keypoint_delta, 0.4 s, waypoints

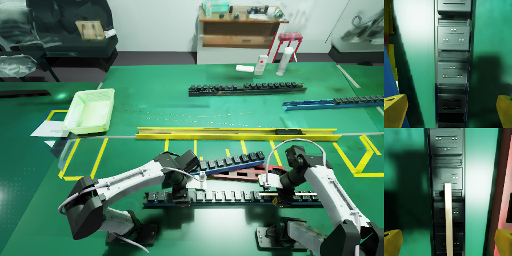R 337 753 277, -26 96 1, 2 0 100, 81. L -28 757 279, 24 97 0, 2 -1 -100, 80. Camera 876, 0 77 64, 100 1 0

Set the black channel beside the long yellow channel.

R499584501503500502499501493 L502583499499500505503499496
